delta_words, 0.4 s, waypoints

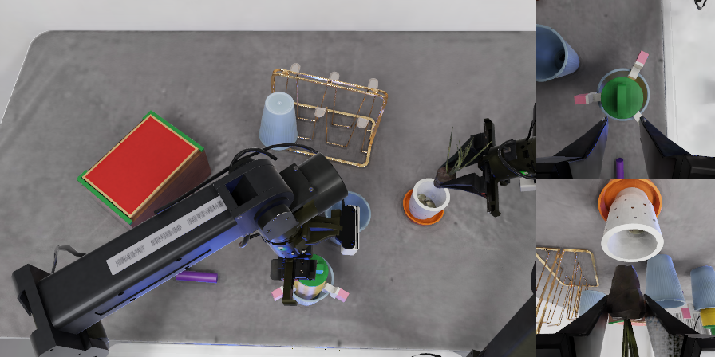R 302 715 354, -66 75 12, -18 1 -98, 31. L 36 654 186, 25 97 -5, -9 -2 -100, 30. Camera 864, -2 90 44, 100 3 0

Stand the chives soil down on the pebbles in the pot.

R left 3 down 9 near 3 cw 1 tipleft 1 close 6 L right 0 open 1
